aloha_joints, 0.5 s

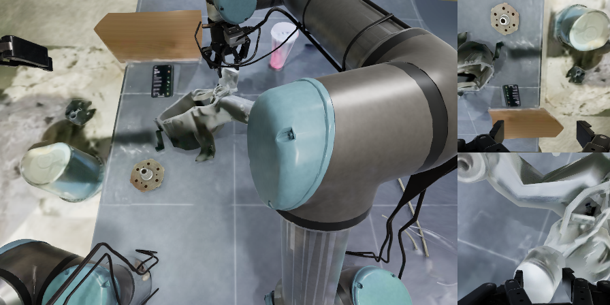R joints 105 -58 74 -96 -91 -7, 600 9 132, -17 -7 -98, -38 93 0, 51. L joints 73 -127 112 -103 -81 -15, 371 352 413, 49 2 -87, -2 100 2, 87. Camera 72 2 749, 38 0 -92, 1 -100 0
[1.276, -2.217, 1.962, -1.800, -1.408, -0.265, 1.00, 1.825, -1.009, 1.290, -1.674, -1.596, -0.122, 0.58]

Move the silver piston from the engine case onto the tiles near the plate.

[1.276, -2.217, 1.962, -1.800, -1.408, -0.265, 1.00, 1.829, -1.001, 1.187, -1.578, -1.595, -0.118, 0.13]
